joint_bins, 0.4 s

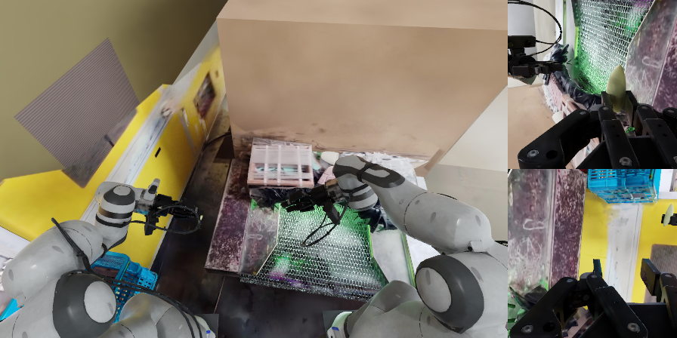R joints 41 -14 -37 -147 63 115 -38, 398 -79 271, -7 89 -46, -2 46 89, 45. L joints -26 -21 50 -145 -41 99 41, 367 256 296, -4 -89 -45, 2 45 -89, 19. Camera -77 33 1129, 62 1 -79, -2 -100 -3

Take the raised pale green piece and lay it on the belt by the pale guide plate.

140 150 124 126 178 104 98 131 101 156 140 124 75 116 156 0
